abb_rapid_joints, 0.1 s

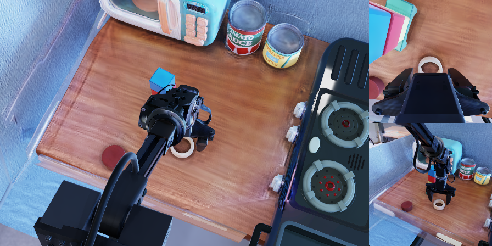R joints 4 17 23 -1 48 -10, 318 22 40, 1 0 -100, 24 -97 0, 55. Camera 87 -78 781, 33 13 -94, 38 -92 0
MoveAbsJ [3.9,17.5,22.8,-0.8,47.7,-9.7], vmax, fine, tool0;
g_MoveTo 54.7;

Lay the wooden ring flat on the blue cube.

MoveAbsJ [3.9,18.1,23.3,-0.8,46.3,-9.9], vmax, fine, tool0;
g_MoveTo 55.8;
